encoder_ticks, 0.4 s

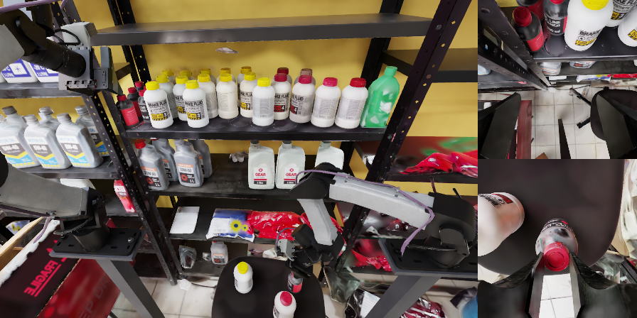R joints 54 188 66 60 -13 -21, 146 -154 -504, 8 50 -86, 98 -20 -2, 28. L joints 13 56 72 -49 14 8, 275 425 184, 84 -5 -54, -5 -100 2, 87. Camera -293 4 375, 80 8 -59, 7 -100 -4
2663,4192,2803,2728,1901,1811,28,2194,2689,2865,1486,2203,2136,87

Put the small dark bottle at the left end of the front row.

2661,4011,2651,2735,1895,1807,0,2022,2617,2729,1609,2114,2072,87
